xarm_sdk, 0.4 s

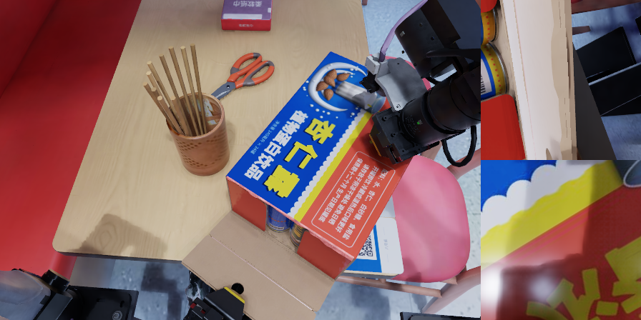R 256 -166 151, 30 16 -94, 48 -88 0, 0. L 32 48 42, 71 -40 -58, -48 32 -82, 7. Camera -39 6 581, 50 8 -86, 8 -100 -5
right.set_servo_cartesian([256.2, -166.4, 151.5, 179.9, -20.1, 28.9])
right.set_gripper_position(0)
left.set_servo_cartesian([32.4, 47.9, 42.3, -125.2, 2.2, -121.2])
left.set_gripper_position(64)

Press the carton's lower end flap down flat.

right.set_servo_cartesian([255.1, -166.8, 149.5, 180.0, -19.3, 29.0])
left.set_servo_cartesian([7.5, 56.9, 66.2, -125.9, -4.9, -116.5])
left.set_gripper_position(37)
